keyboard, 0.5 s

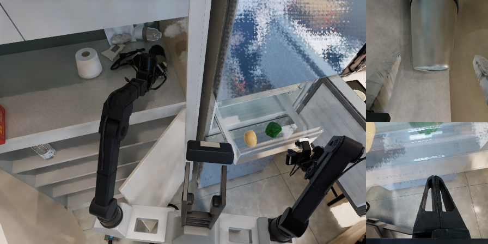R 509 948 476, -9 59 80, 99 0 11, 0. L -111 706 759, 16 48 87, 78 -60 19, 83. Camera 1098, 1 83 56, 100 -1 0

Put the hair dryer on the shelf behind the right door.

L> d3 f23 w60
